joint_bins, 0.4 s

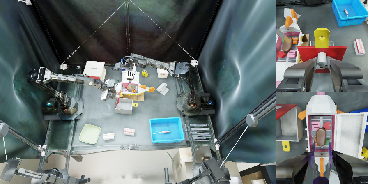R joints -17 20 -26 2 89 -10, 126 -8 218, 1 10 -100, 99 -11 0, 33. L joints 4 -21 43 -20 24 27, 1 95 182, -10 -71 -70, -99 14 0, 18. Camera -690 -14 1340, 53 -3 -85, -4 -100 1

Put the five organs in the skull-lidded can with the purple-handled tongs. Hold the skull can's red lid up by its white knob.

128 128 134 128 122 128 128 128 128 128 129 128 127 57
